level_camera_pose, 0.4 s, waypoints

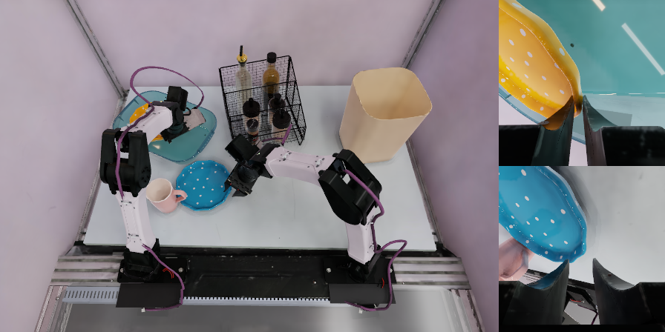R -93 878 440, -40 89 20, 79 45 -42, 27. L -337 875 662, -26 88 40, 47 48 -74, 8. Camera 943, -3 86 52, 100 4 0
R477720360460589520579545458027 L416719416474588540547548426008

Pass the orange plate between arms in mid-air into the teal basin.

R477719360459589520579545459026 L415728414475589537548545425000
